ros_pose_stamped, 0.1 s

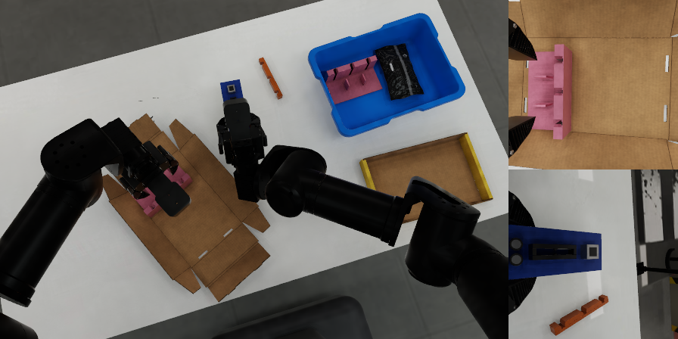R 560 -27 47, 72 -7 -69, -10 -100 0, 46. L 466 177 85, 0 0 -100, -44 90 0, 62. Camera 209 37 1024, 23 -7 -97, -29 -96 0
right_pose: {position: {x: 0.5598, y: -0.0273, z: 0.0473}, orientation: {x: 0.918, y: -0.045, z: 0.393, w: 0.020}}
right_gripper: {position: 0.0455}
left_pose: {position: {x: 0.4664, y: 0.1774, z: 0.0848}, orientation: {x: 0.225, y: -0.974, z: 0.000, w: 0.001}}
left_gripper: {position: 0.0617}

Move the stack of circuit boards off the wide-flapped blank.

right_pose: {position: {x: 0.5576, y: -0.0248, z: 0.0402}, orientation: {x: 0.918, y: -0.041, z: 0.393, w: 0.018}}
right_gripper: {position: 0.0325}
left_pose: {position: {x: 0.4665, y: 0.1774, z: 0.0848}, orientation: {x: 0.225, y: -0.974, z: 0.000, w: 0.002}}
